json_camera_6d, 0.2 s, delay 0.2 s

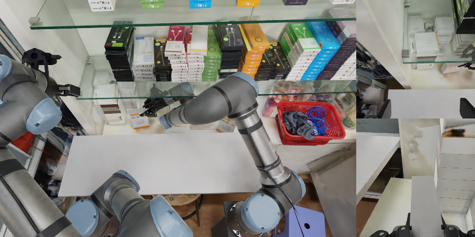R -207 -35 1192, -84 42 34, -19 -82 54, 32. L -400 -84 743, -3 6 100, 100 -1 3, 88. Camera 1127, -1 -54 -84
{"right": {"position": [-0.207, -0.035, 1.192], "rotation": [-0.505, -0.387, -0.771, -0.189, -0.822, 0.537], "gripper": 0.032}, "left": {"position": [-0.400, -0.084, 0.743], "rotation": [-0.015, -0.998, 0.062, 0.999, -0.014, 0.031], "gripper": 0.088}}

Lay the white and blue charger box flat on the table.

{"right": {"position": [-0.183, -0.031, 1.203], "rotation": [-0.540, -0.354, -0.763, -0.167, -0.844, 0.510], "gripper": 0.068}, "left": {"position": [-0.337, -0.059, 0.841], "rotation": [0.298, -0.954, -0.030, 0.953, 0.296, 0.068], "gripper": 0.050}}
